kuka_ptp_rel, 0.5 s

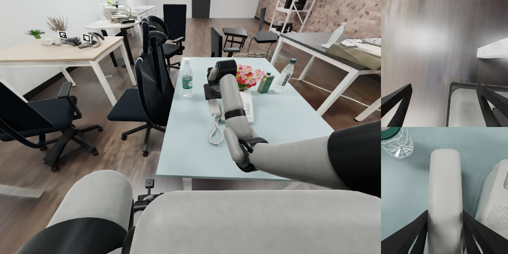R joints -21 -21 -6 -96 -16 86 -5, 659 -50 84, 57 8 -81, 15 -99 1, 45. L joints 34 17 6 -93 7 31 -4, 303 273 -368, 42 4 -91, 9 -100 0, 89. Torso joints 496. Base. Camera 63 58 478, 69 0 -72, 0 -100 0

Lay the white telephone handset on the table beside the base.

R: PTP_REL {A1 -2.78, A2 0.35, A3 -0.92, A4 8.46, A5 0.83, A6 -3.35, A7 -2.52}
R: GRIP(0.0)
